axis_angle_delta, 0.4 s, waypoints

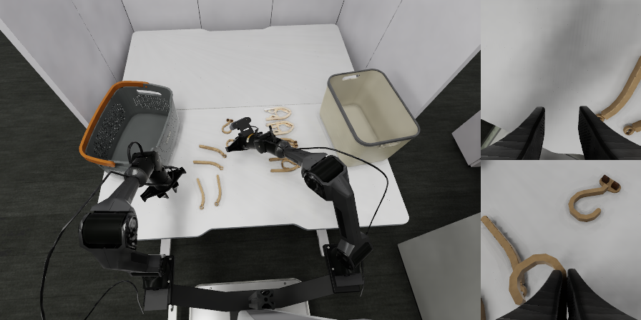R 473 22 74, 52 42 -75, 48 -86 -15, 6. L 250 272 111, -3 -7 -100, 57 -82 4, 28. Camera -117 46 993, 48 -3 -88, -6 -100 0

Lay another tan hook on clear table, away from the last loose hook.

right position: -11.3 -0.2 -1.4; rotation: 0.02 -0.63 0.77 11.9; gripper: 0.0
left rotation: 0.05 -0.24 -0.97 0.1
